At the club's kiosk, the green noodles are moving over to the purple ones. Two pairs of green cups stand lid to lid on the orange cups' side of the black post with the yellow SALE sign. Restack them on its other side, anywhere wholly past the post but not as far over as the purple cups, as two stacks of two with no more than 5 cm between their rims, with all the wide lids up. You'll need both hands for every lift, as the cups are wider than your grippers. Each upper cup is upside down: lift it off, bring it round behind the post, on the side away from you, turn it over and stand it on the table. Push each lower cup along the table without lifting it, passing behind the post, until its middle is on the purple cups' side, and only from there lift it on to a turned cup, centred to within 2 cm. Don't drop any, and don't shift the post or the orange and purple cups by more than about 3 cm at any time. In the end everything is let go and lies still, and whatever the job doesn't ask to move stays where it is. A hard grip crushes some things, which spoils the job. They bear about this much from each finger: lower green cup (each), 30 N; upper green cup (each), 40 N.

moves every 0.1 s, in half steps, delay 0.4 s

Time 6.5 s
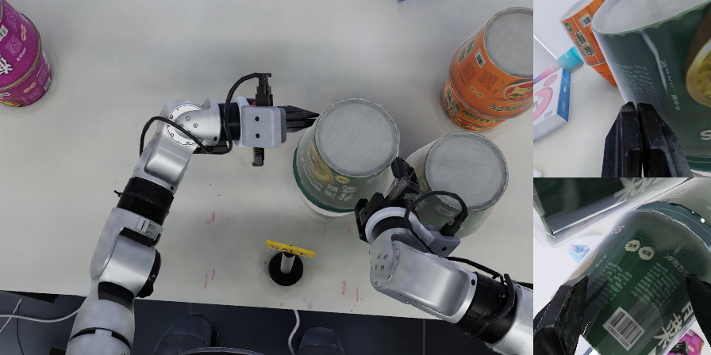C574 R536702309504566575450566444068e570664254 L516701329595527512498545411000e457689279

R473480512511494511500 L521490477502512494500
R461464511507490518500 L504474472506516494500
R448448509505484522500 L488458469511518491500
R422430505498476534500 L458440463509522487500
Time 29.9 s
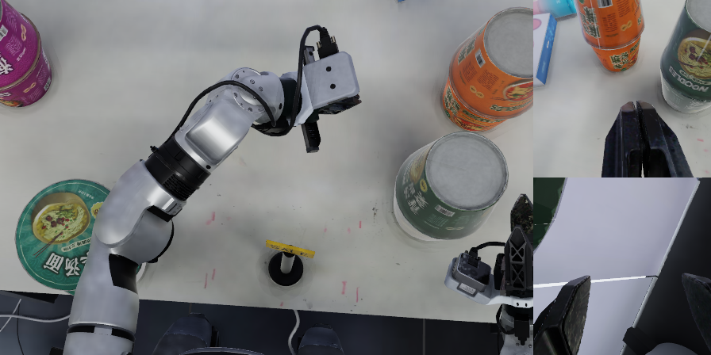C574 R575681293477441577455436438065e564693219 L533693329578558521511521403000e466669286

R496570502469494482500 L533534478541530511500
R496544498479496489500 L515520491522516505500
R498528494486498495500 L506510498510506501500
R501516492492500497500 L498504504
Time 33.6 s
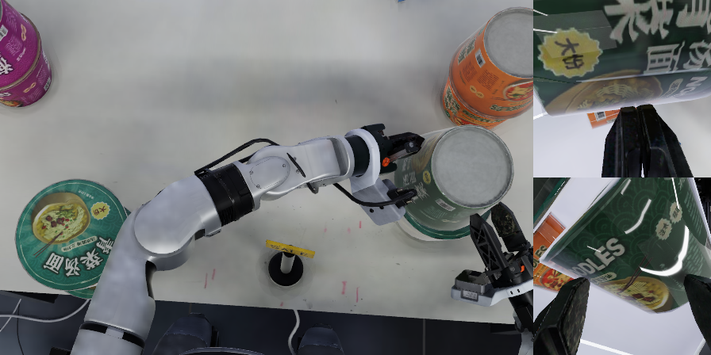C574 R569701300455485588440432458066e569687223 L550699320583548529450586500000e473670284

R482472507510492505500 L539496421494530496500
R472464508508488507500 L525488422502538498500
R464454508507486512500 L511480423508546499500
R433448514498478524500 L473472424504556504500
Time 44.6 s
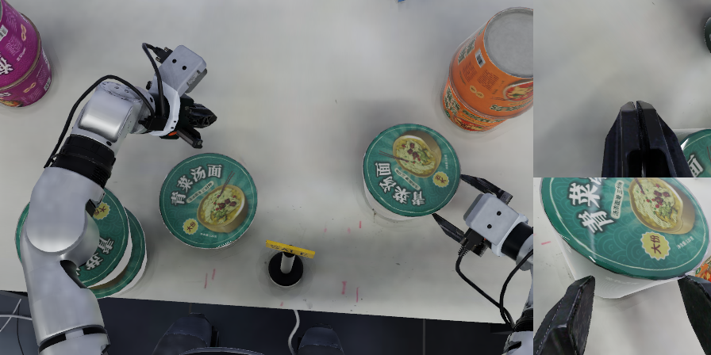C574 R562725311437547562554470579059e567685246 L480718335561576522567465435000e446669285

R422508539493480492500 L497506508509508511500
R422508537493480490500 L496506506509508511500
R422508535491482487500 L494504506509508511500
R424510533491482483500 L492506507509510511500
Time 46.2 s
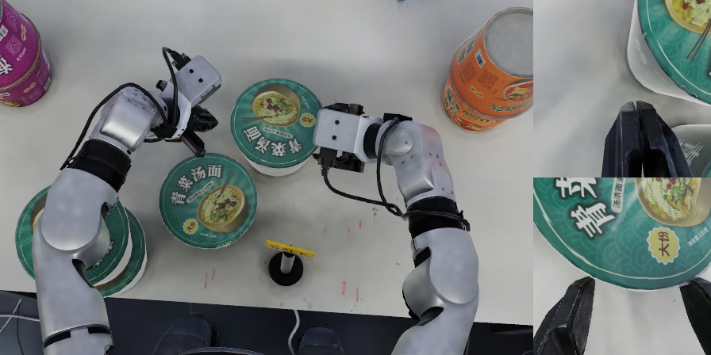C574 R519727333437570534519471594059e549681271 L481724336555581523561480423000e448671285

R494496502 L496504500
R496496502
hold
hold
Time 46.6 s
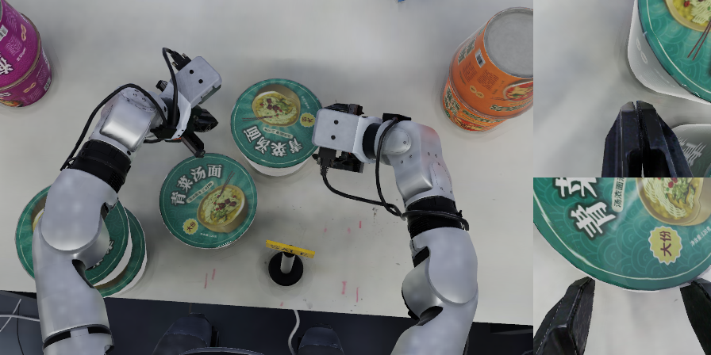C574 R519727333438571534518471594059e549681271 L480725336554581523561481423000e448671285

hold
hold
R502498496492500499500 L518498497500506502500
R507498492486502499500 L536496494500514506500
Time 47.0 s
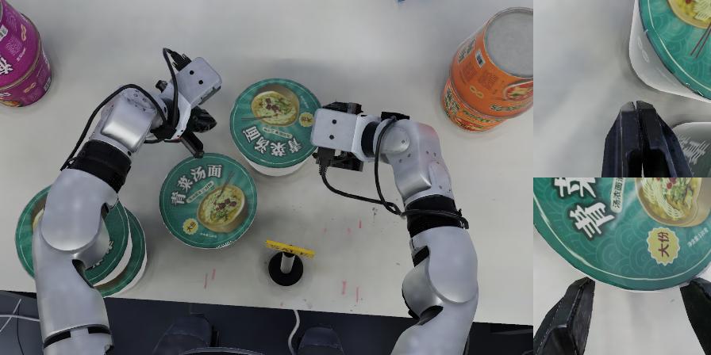C574 R519727333438571534517470594059e549681272 L480725336553582523560482422000e449671285

R510500493486504499500 L538492496502514504500
R506500496492504503500 L528488500504510502500
R492492501498502506500 L528486498502506496500
R476486500501496510500 L542482493501508492500
R462482500503492512500 L553480489499512486500
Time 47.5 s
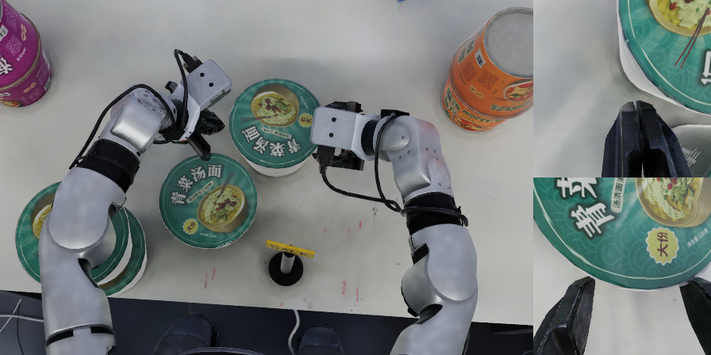C574 R519726332439573530516475595059e548680272 L485725335553582519556483419000e451672286

R444474500505486516500 L569474484499516482500
R448466499505486518500 L563466488499514478500
R452460497507486520500 L559460488498512474500
R454444497508486528500 L555444490496510466500
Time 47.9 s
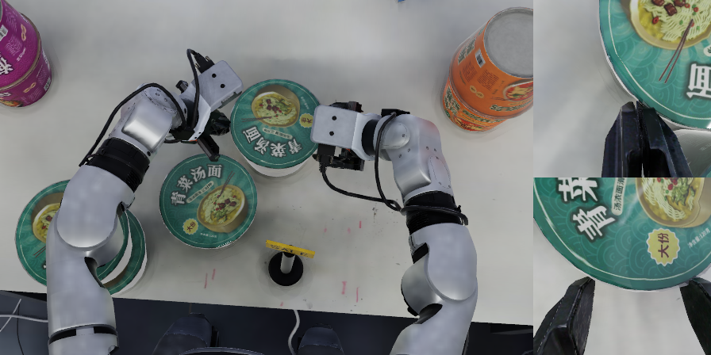C574 R519726333438573530518476595059e548680272 L487725334553583518554483418000e452671286

R456432495510484533500 L552432491495508458500
R459424491510484537500 L551418489493506450500
R463418488511484539500 L551410487492506444500
R469400480513480549500 L551390477488510435500
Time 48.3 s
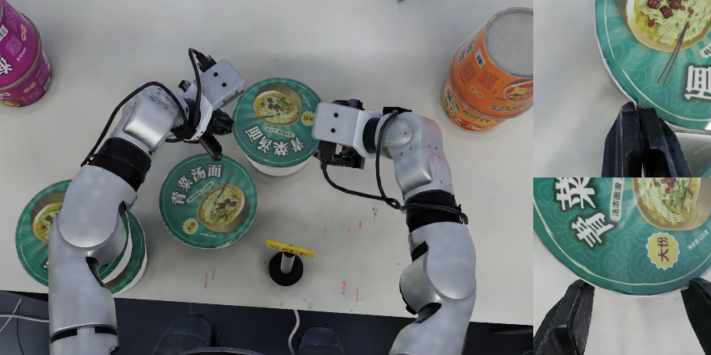C574 R519725333437571530519476595059e548679272 L488724334556581518554480419000e452671286

R472384474514478559500 L546372471485512429500
R464378464516472567500 L531362458488518435500
R453382455517470571500 L517366449489522447500
R436406442517466571500 L496388430490528463500
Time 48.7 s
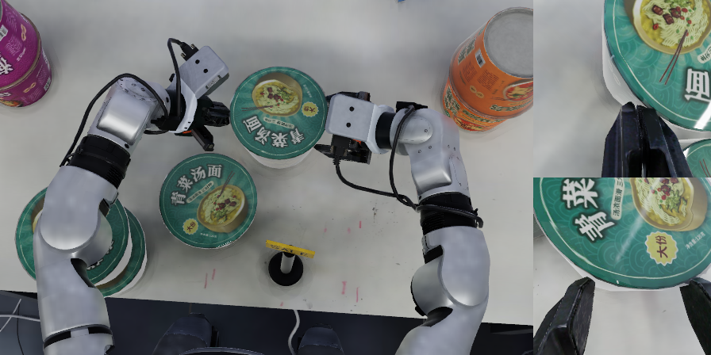C574 R518713332424557531520476595059e552679271 L488713335573567517551464422000e447669285

R428426433514464567500 L481412421486528477500
R415446423512462567500 L468432408485530489500
R412460415512460565500 L460450400480530499500
R410474410510462563500 L455466397478528507500
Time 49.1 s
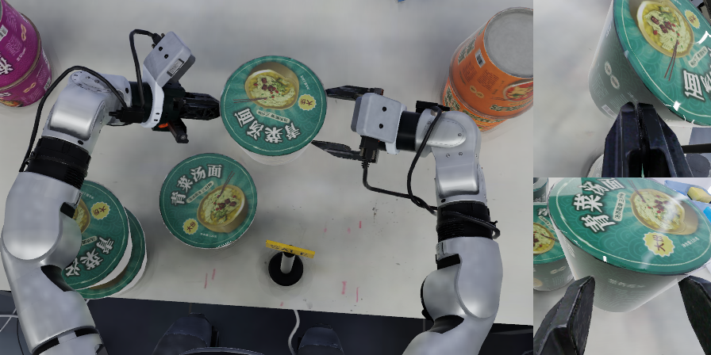C574 R514697327406524524518476595059e554681268 L484697329587548510538446425000e438665282

R412482407510464557500 L455480399475524516500
R429496422509470540500 L475496419475520518500
R444504439508478524500 L490504439477518518500
R464506462505484510500 L510500463486514507500
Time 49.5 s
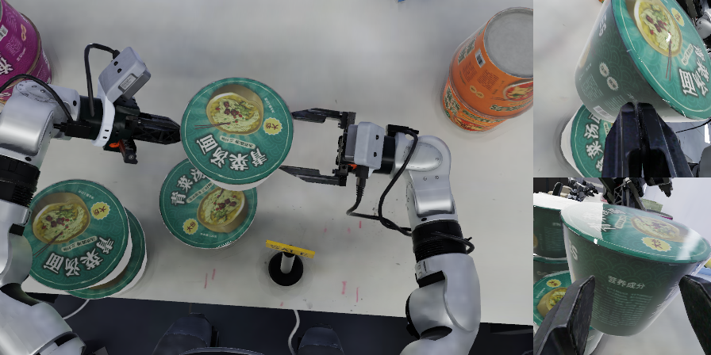C574 R500691315401486508511477597059e550690264 L471690316586551497534439428000e429660275

R474504476502488504500 L517490477494512498500
R481502483502490502500 L525482486497512490500
R483502485500492500500 L525482490499512488500
R483500487500492500500 L525480490499510488500
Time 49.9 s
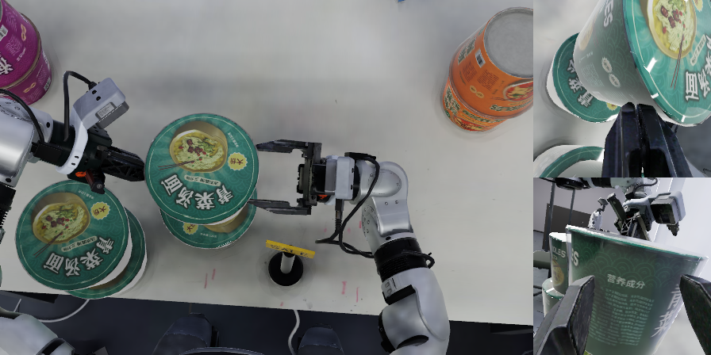C574 R492691306405468498506475597059e545696262 L463692306577562487541436436000e425657271

R483500487500492500500 L526478492501510488500
R483502485498492500500 L528480492501510488500
R483502487498492500500 L526480492501510488500
R481514485496494498500 L525484490502512494500
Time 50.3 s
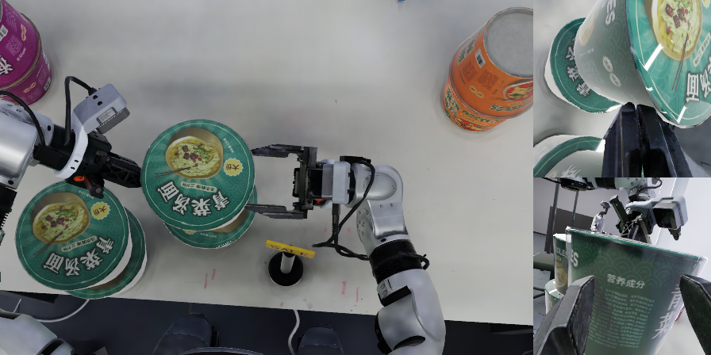C574 R492691306405468496505474596059e544697262 L463692305576563485542435436000e425657271

R479526483494494496500 L525490488500516500500
R477536483494496494500 L523504488500518506500
R479542483493496490500 L525512488499520508500
R481538483495494490500 L525512488500518506500
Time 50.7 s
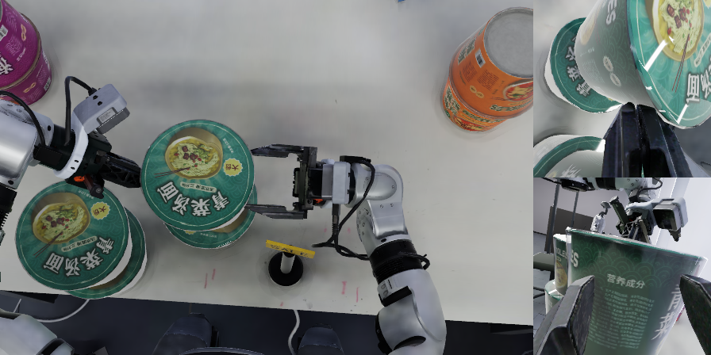C574 R492691306405468496505474596059e544697261 L463693305576563485542435436000e425657271

R485534485495494492500 L525510490500516504500
R485524485498494496500 L528500492500514498500
R485516485498494498500 L528494492500512494500
R491510489 L516492497500508494500
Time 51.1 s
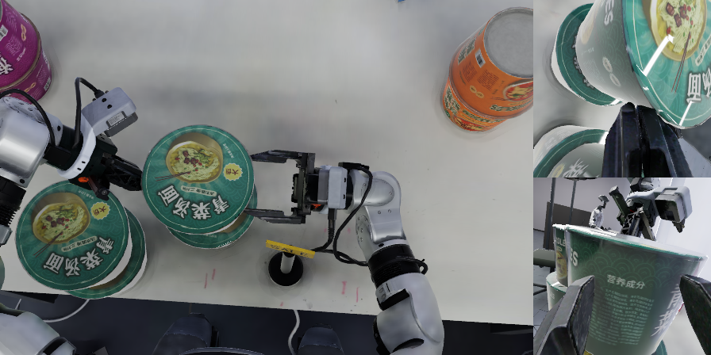C574 R492697305404472499506476597059e544698261 L462697305568571482546440435000e426657273

R498506494496498500500 L504494500502504496500
R502502496 L498492502502502498500
R504500494 L496492502e502484498
R514504497498500496500 L490498507501502510500e508480503
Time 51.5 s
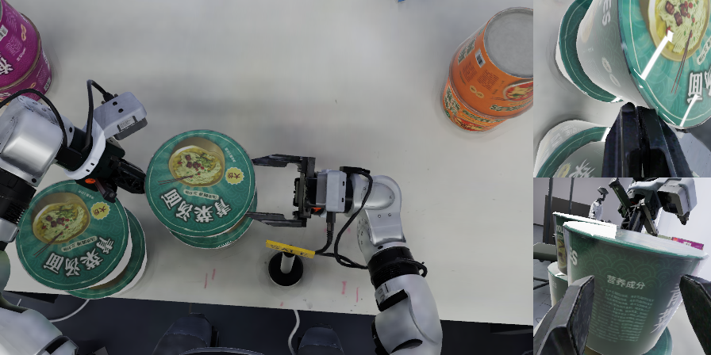C574 R492700305403474500506477597059e543698261 L463699304565574481547442434000e427657273

R526510500499504492500e526490498 L487504509501502518500
R538504502500506494500e532488494 L474504508500498524500
R542494499502508500500 L462496508500494526500
R541492509500514502500 L461480525509484515500
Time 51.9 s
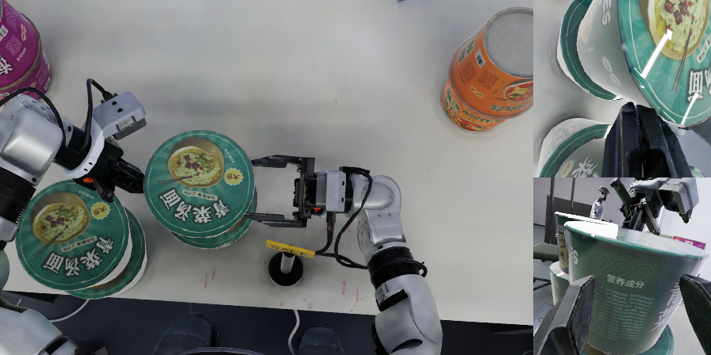C574 R492700305403475499505478597059e545698260 L462698305563575480546443432000e427656274

R541498521500520500500 L463470540518478507500
R546500533498526500500 L465460548526476498514
R548502535498528498500 L463452552532474498511
R548502533496526498506 L467452548530476496527
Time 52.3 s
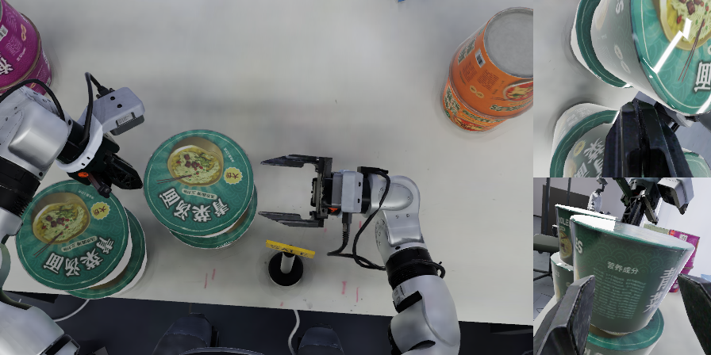C574 R499700305402479503508476597059e549696260 L457698307553583482555450433000e429653274

R544504529496524498506 L471454542526480496519
R544504525496522498508 L474456536522482495530
R544504525496522498505 L470454534522480495520
R544504523496522498506 L470456530522480495527
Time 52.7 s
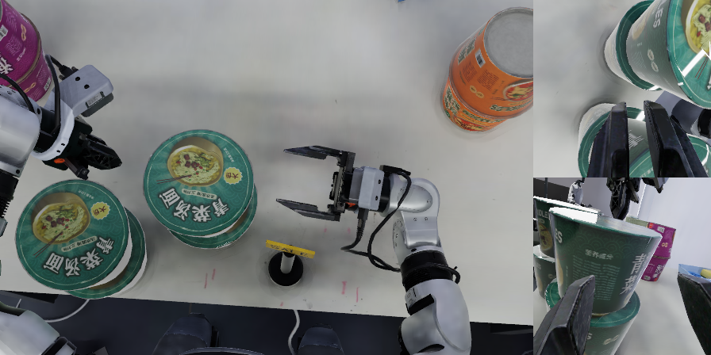C574 R506700311403481516521475595060e551695259 L450691314554584503565461435018e427651272

R539504522496520498500 L472458528520482495518
R535504518496516498505 L477464522516486495519
R531504514496514500500 L483470517514488495510
R523504509496510500500 L489480511510492497506
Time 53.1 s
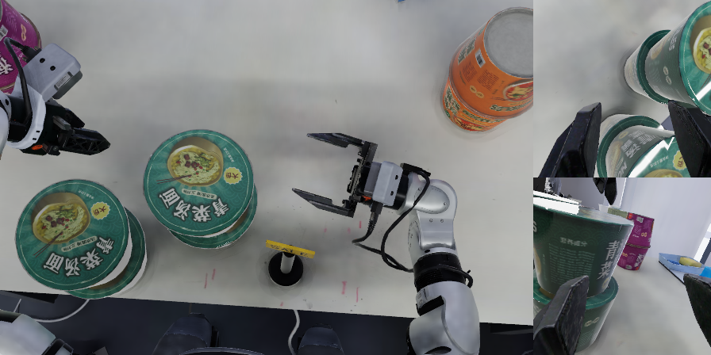C574 R511700315405483526529476592068e553695258 L446686319555582516570466437051e426649270

R516502505498508500500 L496488506506496498500
R510502501 L502492504
R508502499 L502492502
R506502500 L504492502
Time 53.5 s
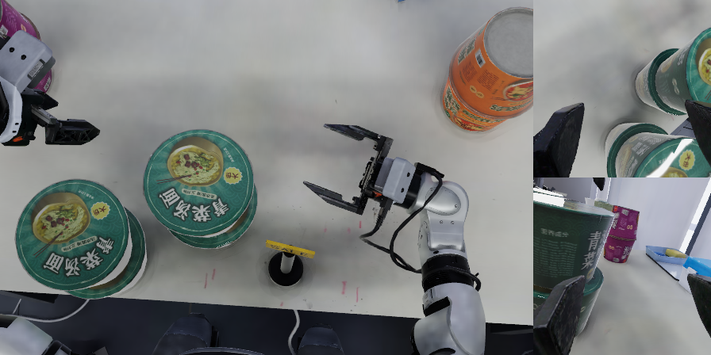C574 R516701318407485534536476590073e554694258 L442681322554579528575470441073e425648269

R506504500 L504494502
R506502500 L502496502
R504502500
hold
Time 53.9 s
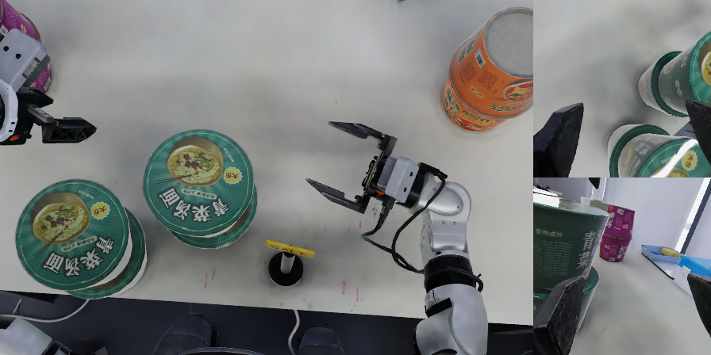C574 R516701318408485535538476589073e555694257 L442680322554579529575470441073e425648269

hold
hold
hold
hold
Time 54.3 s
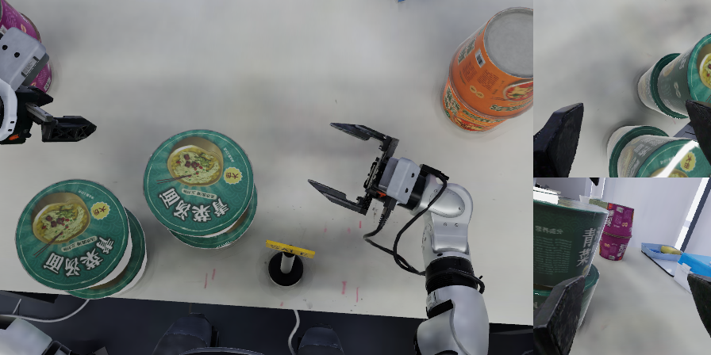C574 R517701318408485536538477589073e555694257 L442680322554579530575470441073e425648269

hold
hold
hold
hold
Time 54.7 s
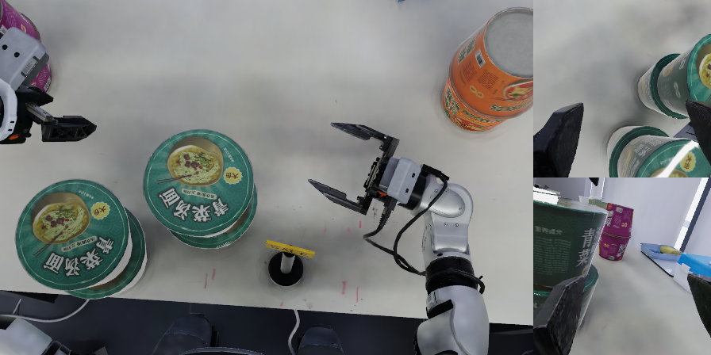C574 R517701318408485536539477589073e555694257 L442680322554578530575470441073e425648269

hold
hold
hold
hold
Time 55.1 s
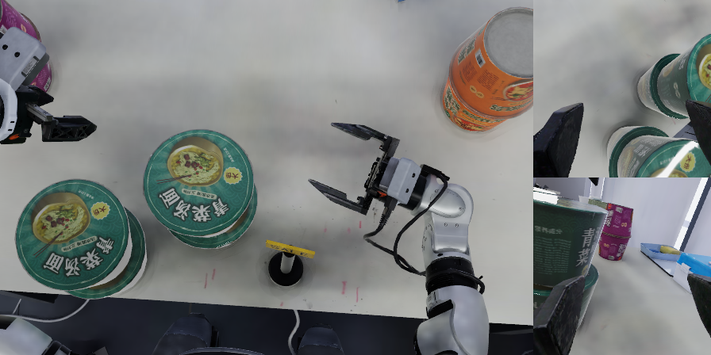C574 R517701318408485536539477589073e555694257 L442680322554578530575470441073e425648269

done
